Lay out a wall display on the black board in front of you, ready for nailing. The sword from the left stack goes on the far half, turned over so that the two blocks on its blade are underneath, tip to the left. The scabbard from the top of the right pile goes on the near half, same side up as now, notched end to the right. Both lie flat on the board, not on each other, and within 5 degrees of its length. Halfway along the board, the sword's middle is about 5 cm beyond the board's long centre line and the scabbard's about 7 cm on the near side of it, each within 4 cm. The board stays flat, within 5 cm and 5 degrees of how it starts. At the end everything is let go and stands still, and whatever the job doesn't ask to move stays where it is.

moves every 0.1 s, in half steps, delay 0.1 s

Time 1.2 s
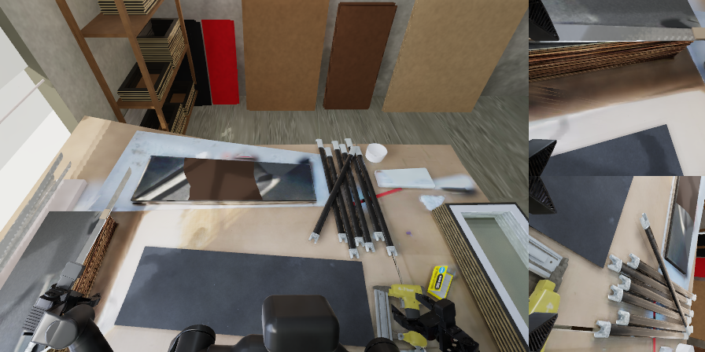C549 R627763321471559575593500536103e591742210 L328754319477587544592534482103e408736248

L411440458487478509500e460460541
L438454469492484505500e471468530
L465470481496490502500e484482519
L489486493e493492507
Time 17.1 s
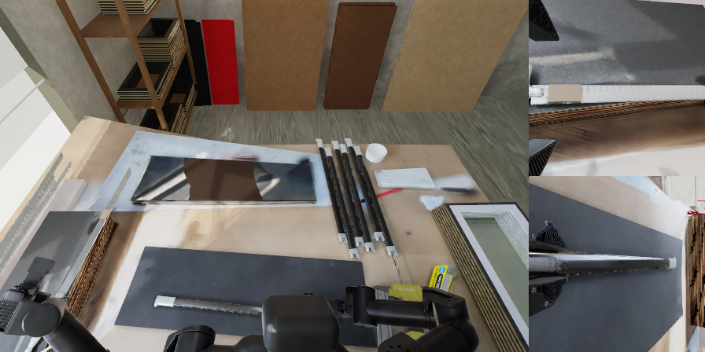C549 R512791313414551507508500600032e636709287 L314745311468588534593537491103e400729255

R500508498
R500506498
R500504496
R500504496
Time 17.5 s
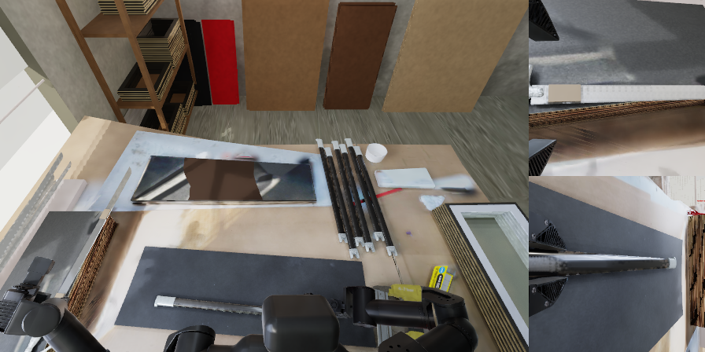C549 R512791313414551507508500600032e635710287 L314745311468588534593537491103e400729255

R500504498
R500504498
R500504496
R500504496
R500504498
R500504498
R500504498
R502504498
R502504496
R500504498
R502504498500500498530
R502504498500500498530
R502502498500500500527
R502504500500500500511
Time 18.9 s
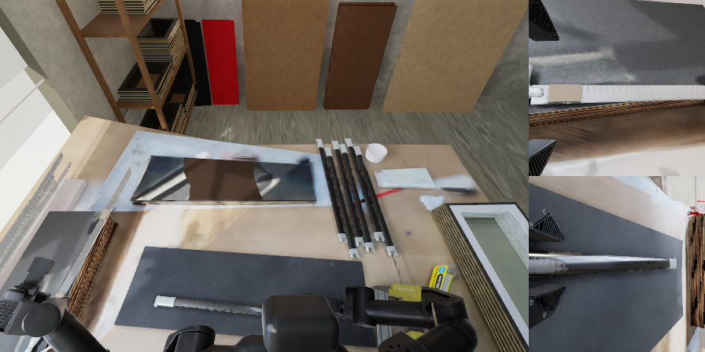C549 R512791313414551507508500600058e635710287 L314745311468588534593537491103e400729255

R502504500
R502504498
R502504498
R502504498
R502492498
R502480498
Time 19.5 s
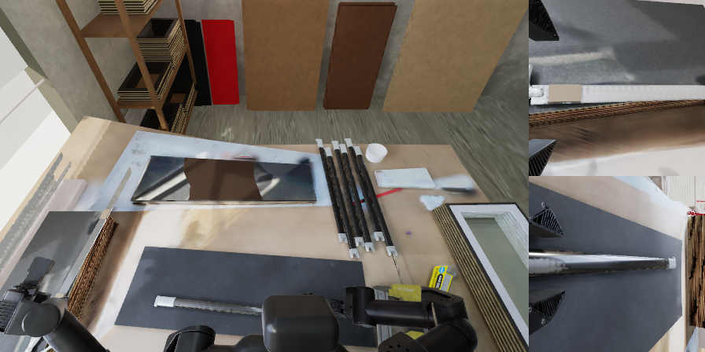C549 R512791312414551507508500600061e636709287 L314745311468588534593537491103e400729255

R504474502
R504472504
R504472502
R504472502
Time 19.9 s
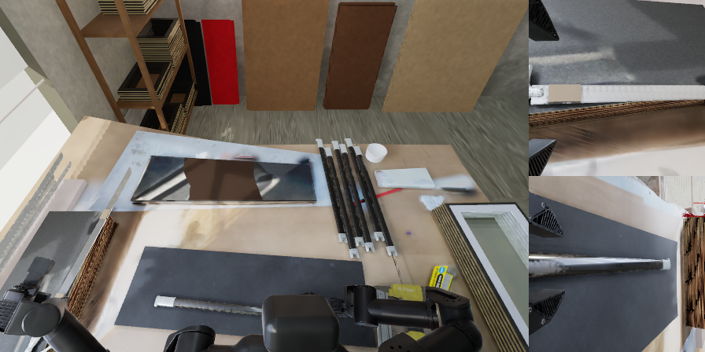C549 R512785312414551507508500600061e637707286 L314745311468588534593537491103e400729255

R504478502
R504488504
R506498504
R506504502
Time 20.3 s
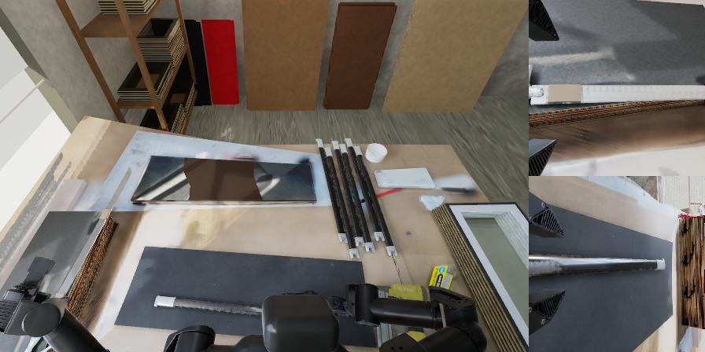C549 R512781312414551507508500600061e638705285 L314745311468588534593537491103e400729255

R504504502
R504504502
R504504502
R504504502
R504504502
R504502500
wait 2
R498500504e498500504
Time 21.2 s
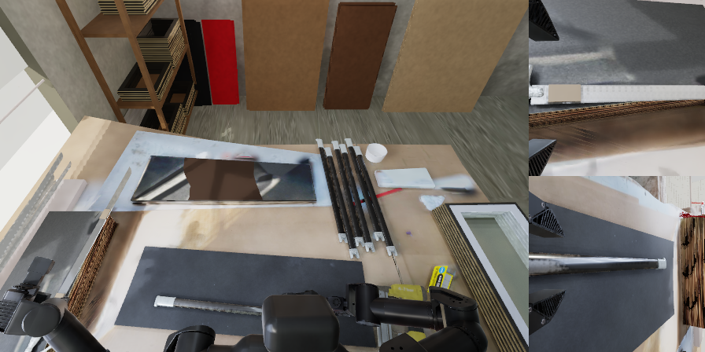C549 R512782313414551507508500600061e638705286 L314745311468588534593537491103e400729255

R491496515e493504509
R478490528502498498500e486510519
R462480541504498500500e480516526
R449468552504498504500e473520534
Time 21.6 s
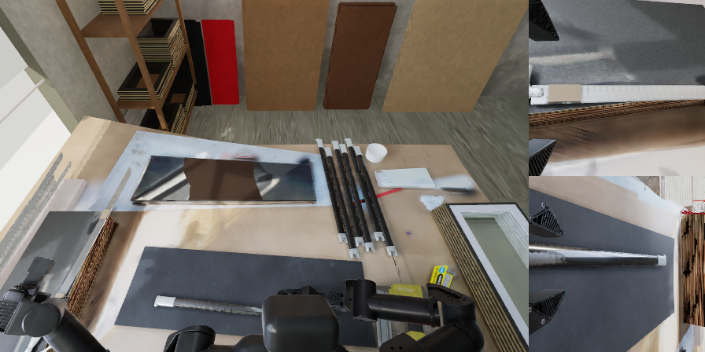C549 R508780318415552507508498600061e635707289 L314745311468588534593537491103e400729255

R439458559504498504500e467524537
R430444568505500506500e460526541
R420424570503502510500e454530542
R414410571501502512500e448532542
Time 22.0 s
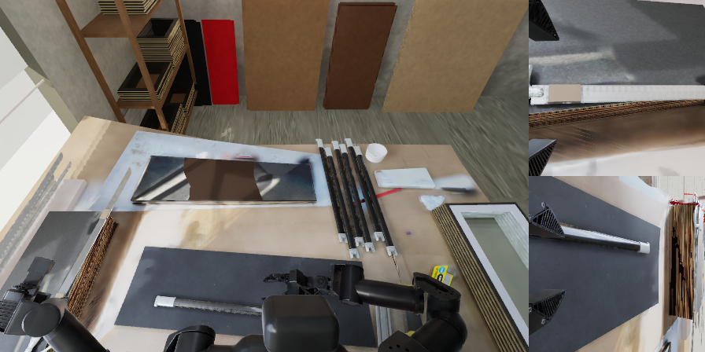C549 R495769332413548509508497600061e628711297 L314745311468588534593537491103e400729255

R412392569499502516500e442534541
R414376565496502520500e441536537
R421362558492504523500e437536533
R430352550488504527500e436536527
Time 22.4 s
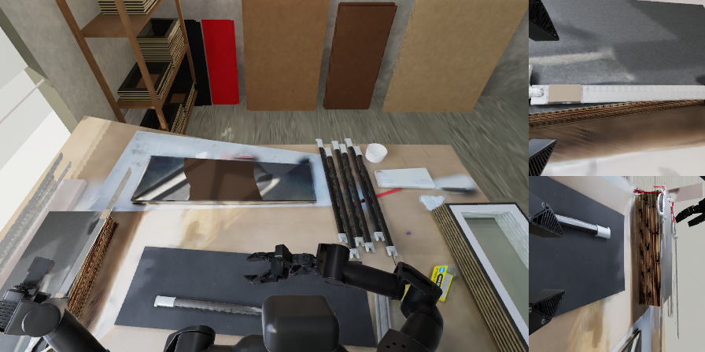C549 R478745345408538509510502599061e616718304 L314745311468588534593537491103e400729255

R442348543486502529500e436534523
R457346538483502531500e436534519
R473348534481500533500e437532513
R490356527481500533500e441530507
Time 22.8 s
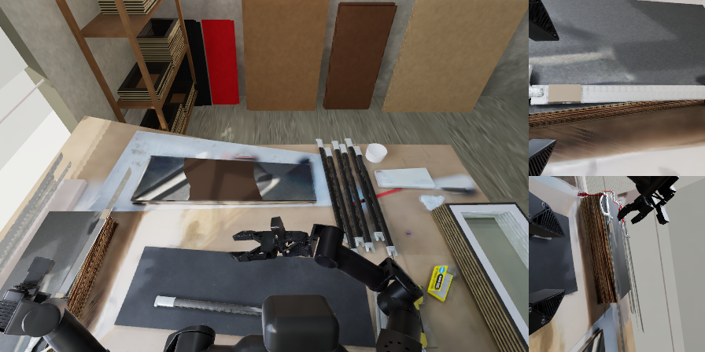C549 R469714352402519505508516598061e603724308 L314745311468588534593537491103e401729255

R502368522481498533500e446528503
R513380517481496531500e450526502
R521396516482498529500e454522500
R525412512484496525500e462518497
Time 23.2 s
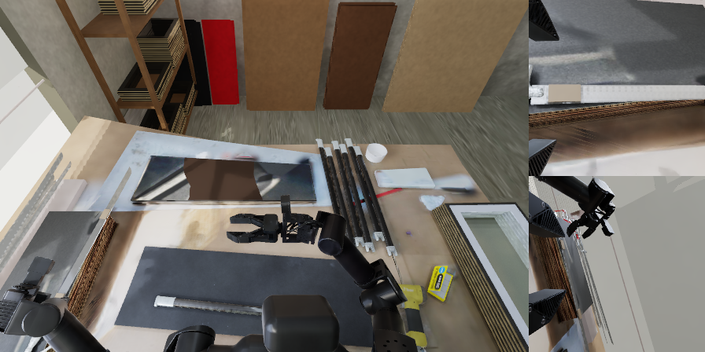C549 R471689355400498502501530595061e593729309 L314745311468588534593537491103e401729255

R523434510486496521500e468514497
R519452510491498515500e476512498
R512476503493498509500e484508497
R504490500e494504498
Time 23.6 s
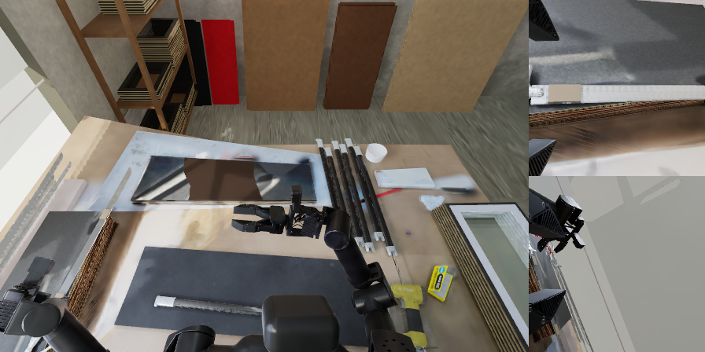C549 R475679357401487500496537593061e589731309 L314745311468588534593537491103e401729255

hold
hold
hold
hold
L496510502494498496485
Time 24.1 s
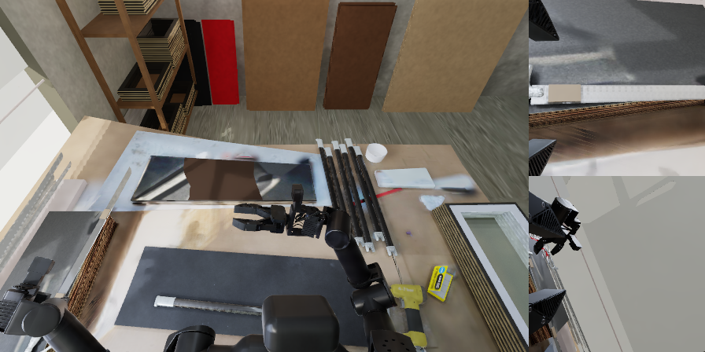C549 R475679357401487500495537593061e588731309 L314745311468588534593537491103e400728256

L494520501489496491485
L494522503485496491488
L494516503489498493495e476464494
L494512503491498493485e477462490
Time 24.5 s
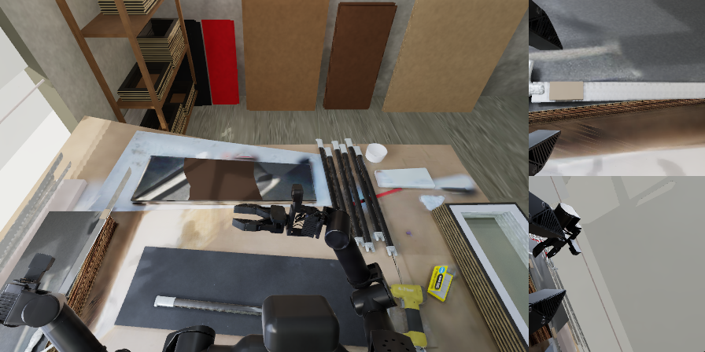C549 R475679357401487500495537593061e588732309 L313749313473592528595530491089e397724257

L490516495486496495486
L492516499489498493489
L496514502491498493500
L496510504492498495500e484466501
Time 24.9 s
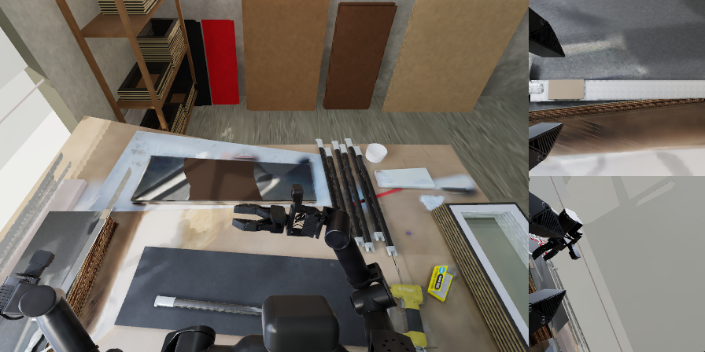C549 R475679357401487500495537593061e588732309 L311752312477595519596525491075e393718257

L498512504492498495500e482464496
L493510493488498497500
L494508496492498497500
L496506500496498498489
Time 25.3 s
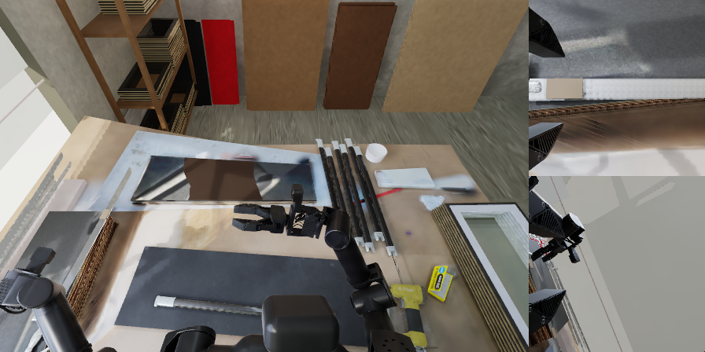C549 R475679357401487500495537593061e588732309 L311754312480597514597522491075e391713258

L498506502496500498489
L498508502494500498492e490472499
L496508502494498498500e488468499
L493506491492498497500
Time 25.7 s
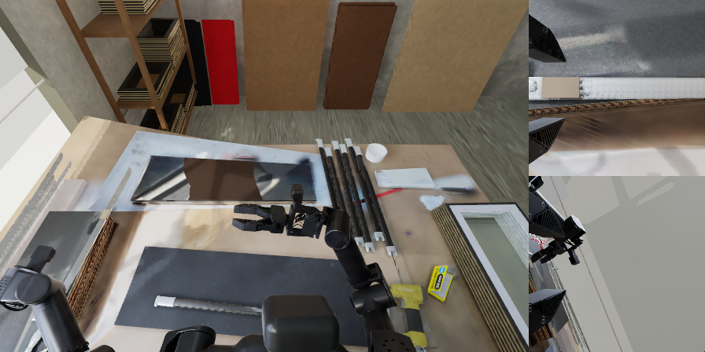C549 R475679357401487500495537593061e588732309 L311755313482598512598519492065e390709259

L496508496494498498500
L496506500494498498500
L498506502494500498500
L496506502496500498500
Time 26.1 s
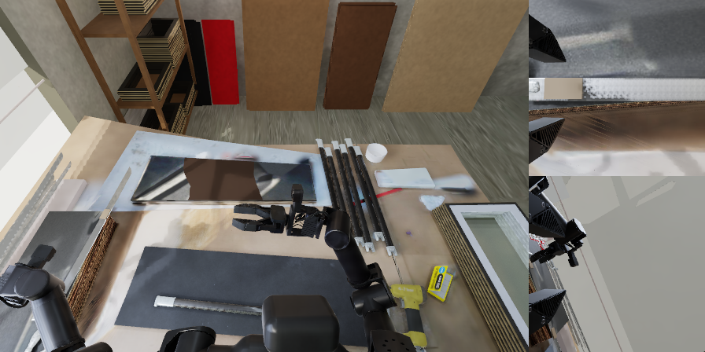C549 R475679357401487500495537593061e588732309 L310757313484598508598517492065e388705261

L496506502496498496500e491470509
L496506502496498496500e491466509
L493500493494500501500
L499502494
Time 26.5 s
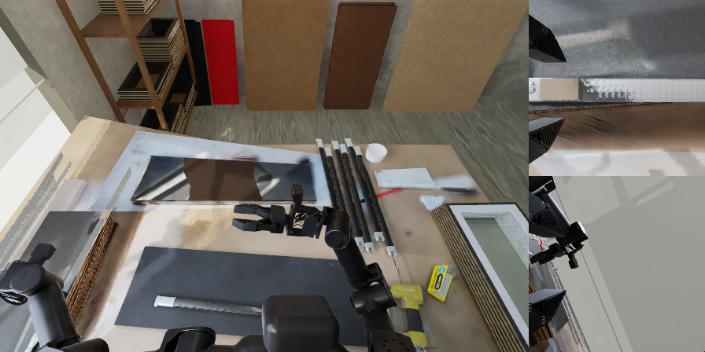C549 R475679357401487500495537593061e588732309 L309758313486599506599514492065e387701263

hold
hold
hold
L498508498498498500476
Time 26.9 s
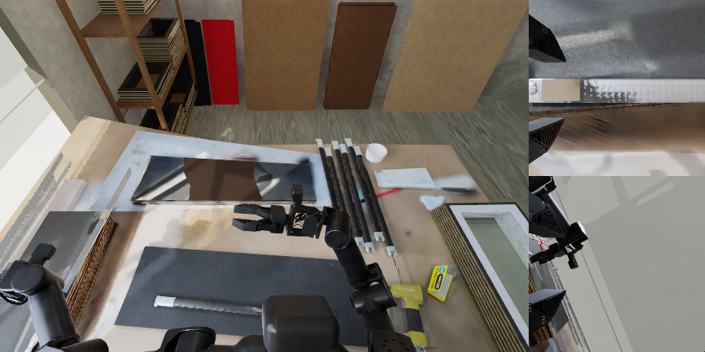C549 R475679357401487500495537593061e588732309 L309758313486599506599515492065e387701263

L498512498498498500476
L498510500500500500482
L498510502502500500494
L498512500
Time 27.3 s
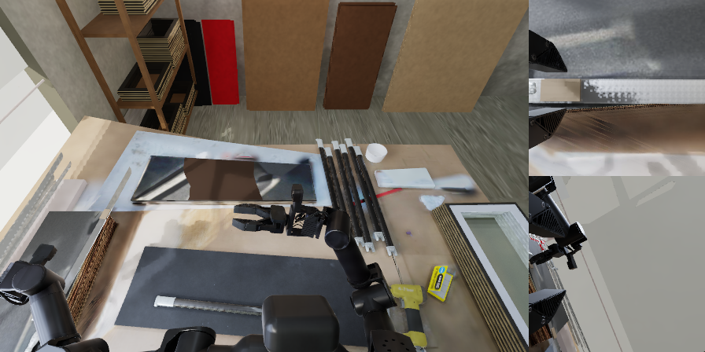C549 R475679357401487500495537593061e588732309 L309760313486599505599515493041e387701263

L500510500
L500510500e498490500
L498510500e498488500
L495506494
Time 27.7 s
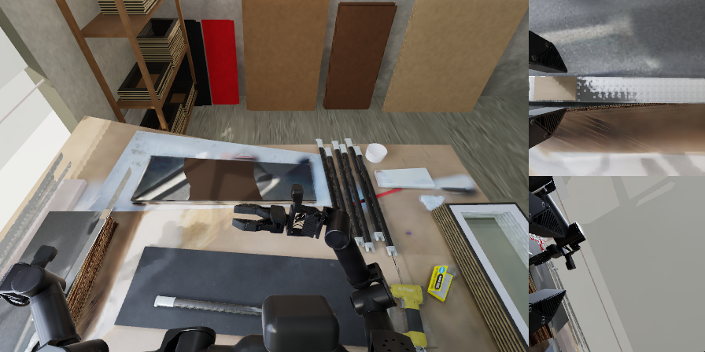C549 R475679357401487500495537593061e588732309 L309762313486599506599514493041e387701263

L498504498
L500506500
L498508500
L498508500
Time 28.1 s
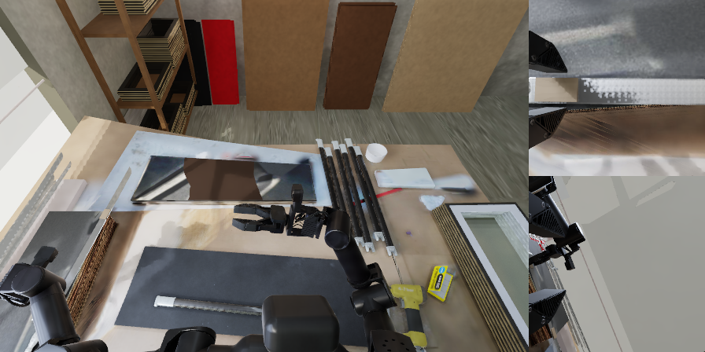C549 R475679357401487500495537593061e588732309 L309763313486599505599514493041e387701263

L500508500
L500508502
L500510502
L498508500
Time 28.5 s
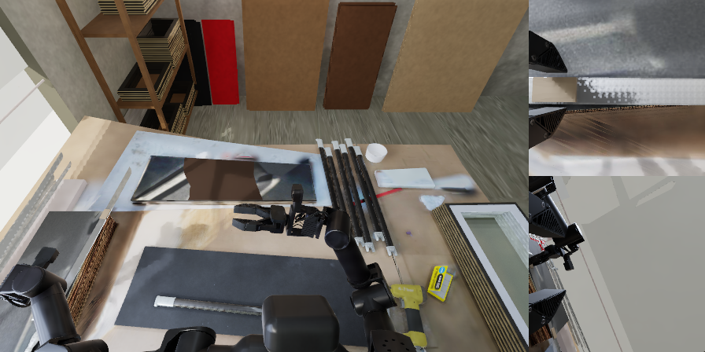C549 R475679357401487500495537593061e588732309 L308764313486599505599514493041e387701263

L498504500
hold
hold
hold
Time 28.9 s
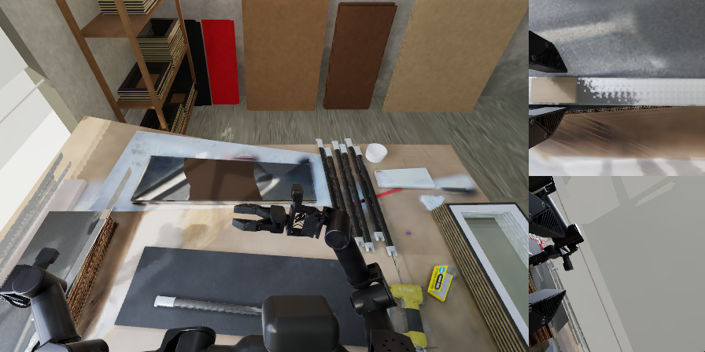C549 R475679357401487500495537593061e588732309 L308765313486599505599514493041e387701264

L500502502
L500504502
hold
hold
hold
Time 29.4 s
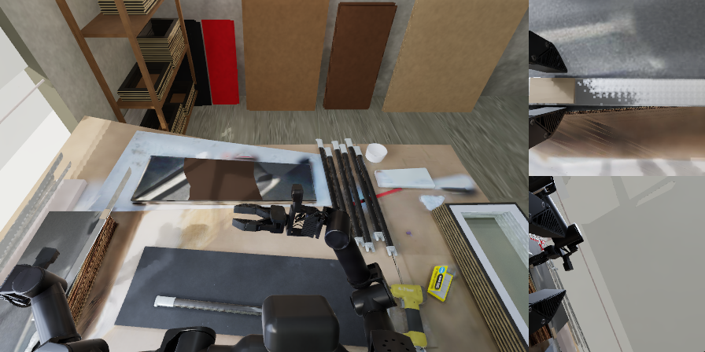C549 R475679357401487500495537593061e588732309 L308765313486599506599515493041e387701264

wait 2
L500504498
L500506498
L500506498
L502506498
L502506498
L502506498
L502506498
L502506498
L502506498
L502506498
L502506498
L502506498
L502506498
L502506496
L502506496
L502504496
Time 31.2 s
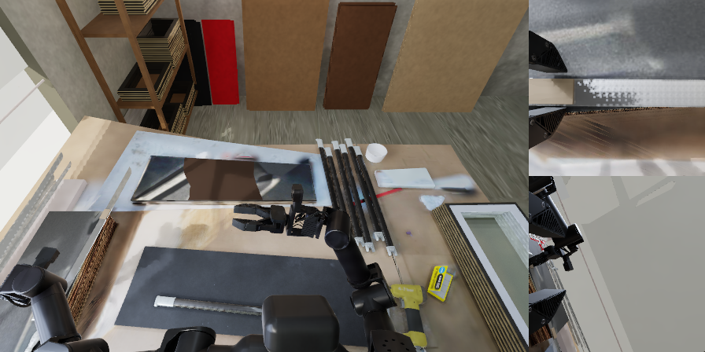C549 R475679357401487500495537593061e588732309 L308765313485599506599515493042e387701264

L502500496
L502500496498498498460
L502500498498498498460
L500502498498500500469
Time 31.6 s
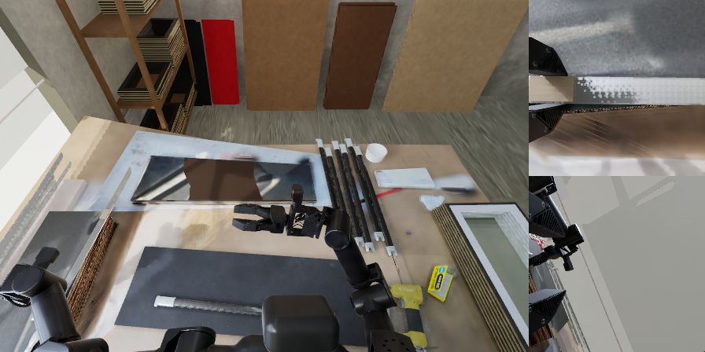C549 R475679357401487500495537593061e588732309 L308765313487599505599514493033e387701264

L500502498500500502469
L500500498500500502469
L500502496
hold
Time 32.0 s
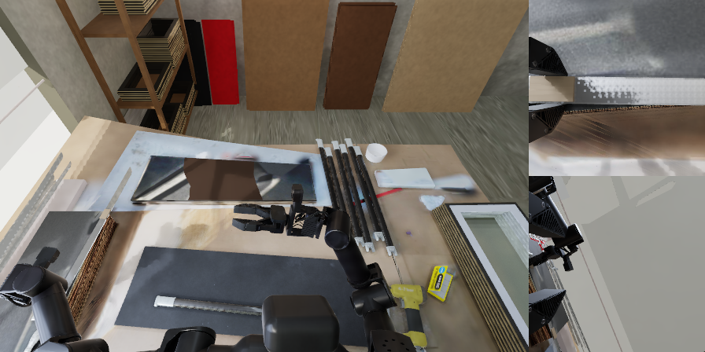C549 R475679357401487500495537593061e588732309 L308765313486599505599515493033e387701264

hold
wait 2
L502490496
L506478499500498502490
L508468503
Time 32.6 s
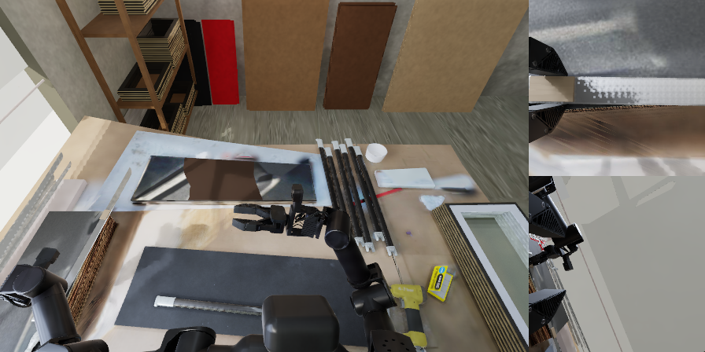C549 R475679357401487500495537593061e588732309 L309764312486599504599515494033e387702262

L507466507502502504490
L506466504501502506490
L508468505
L511470511504500504490
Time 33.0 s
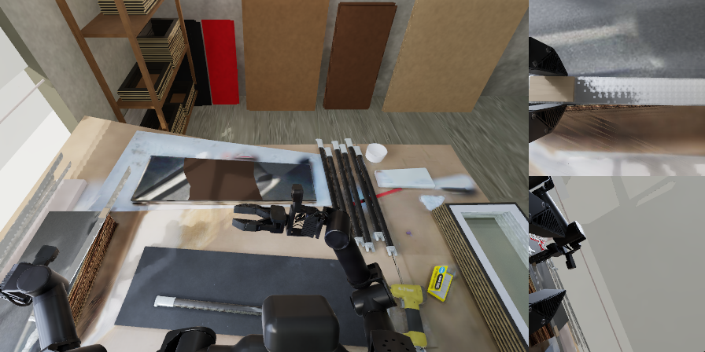C549 R475679357401487500495537593061e588732309 L311758312483599504598517494033e387702260

L515472513
L519474516504500502490e497488488
L517474515506498502490e497486488
L515470515
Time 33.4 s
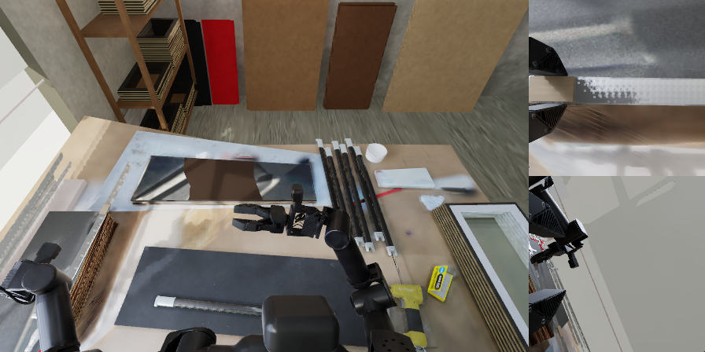C549 R475679357401487500495537593061e588732309 L315755314482598507598518496033e387702257

L517472515504500504490
L513476515
L515480517504500500490
L519478518506498501490
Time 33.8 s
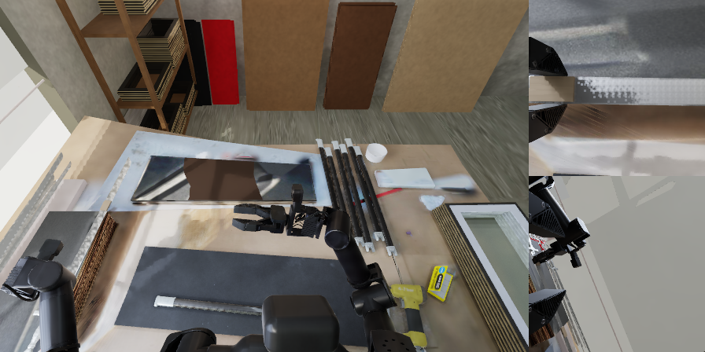C549 R475679357401487500495537593061e588732309 L318752315482598508598518497033e387701255

L520474522506500502490e497484492
L520478522506500502490e495480492
L517478517504500504490
L517480517
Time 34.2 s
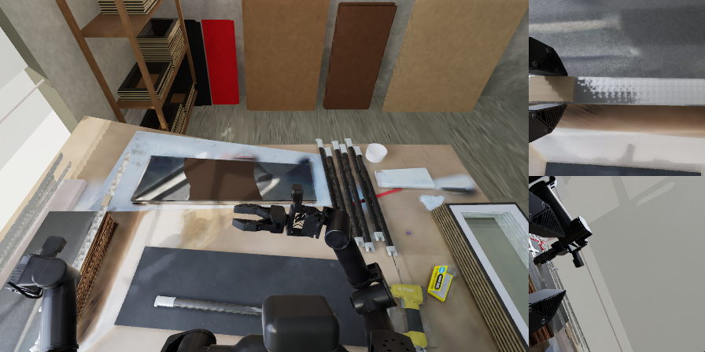C549 R475679357401487500495537593061e588732309 L323749318481598511598519499033e387700254

L517480517504500502490
L515480515504498502490
L513482517
L511482517504500500490
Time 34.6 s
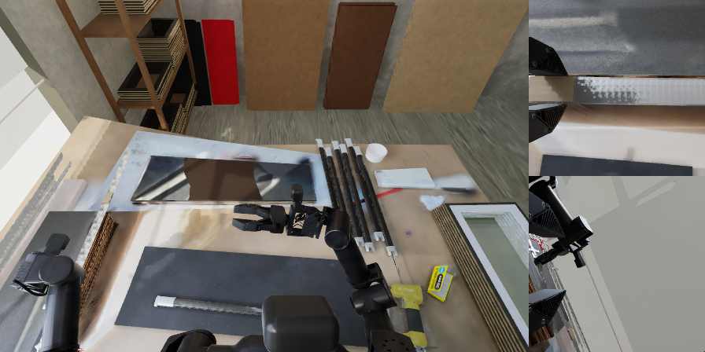C549 R475679357401487500495537593061e588732309 L326747320481597512598519501033e387699254

L511484515e496482496
L509484513504500502490e496482496
L507484511
L507488511504500502490
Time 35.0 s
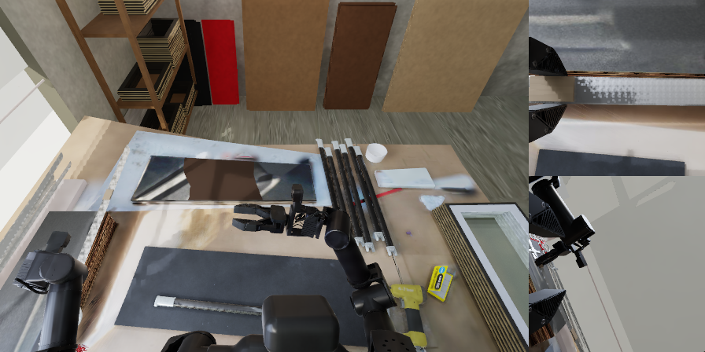C549 R475679357401487500495537593061e588732309 L328745321481597513598519502033e386697254

L507486513
L507486513
L505486512
L505486512
